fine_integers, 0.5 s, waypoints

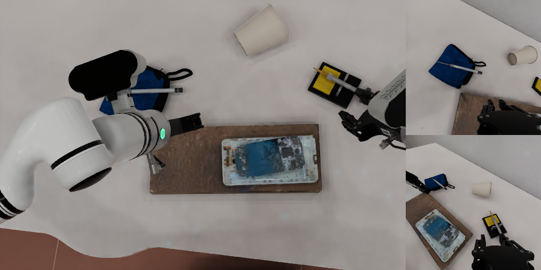R 377 -178 85, 45 37 -81, 65 -76 2, 37. L 354 94 81, 32 -20 -92, 18 -95 27, 19. Camera 151 -18 841, 24 11 -97, 2 -99 -11
37727,-17835,8497,-26339,-9886,-8620,3662,35439,9438,8109,28464,3310,4444,1924

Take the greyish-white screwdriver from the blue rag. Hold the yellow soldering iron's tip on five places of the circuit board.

38361,-24204,7939,-23954,-13082,-10150,3700,40108,12988,7626,26041,14406,3395,2000
